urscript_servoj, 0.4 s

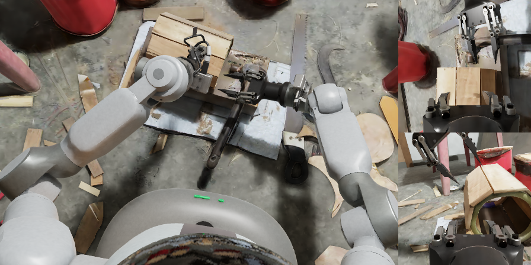R joints -23 72 -16 41 23 13 -63, 533 36 211, 10 94 -32, 99 -14 -9, 49. L joints 37 -61 7 -102 56 31 68, 545 105 290, 54 -16 -83, -83 8 -56, 60. Camera 118 19 1265, 23 5 -97, 22 -98 0
servoj([-0.4055, 1.2562, -0.2758, 0.7162, 0.3993, 0.2335, -1.0974]) # right
rq_move(126) # right
servoj([0.6526, -1.0638, 0.1203, -1.7806, 0.9737, 0.5450, 1.1801]) # left
rq_move(95) # left

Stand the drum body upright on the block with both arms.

servoj([-0.4059, 1.2562, -0.2749, 0.7165, 0.3993, 0.2330, -1.0974]) # right
rq_move(123) # right
servoj([0.6598, -1.0883, 0.1162, -1.7760, 1.0192, 0.5373, 1.2088]) # left
rq_move(93) # left
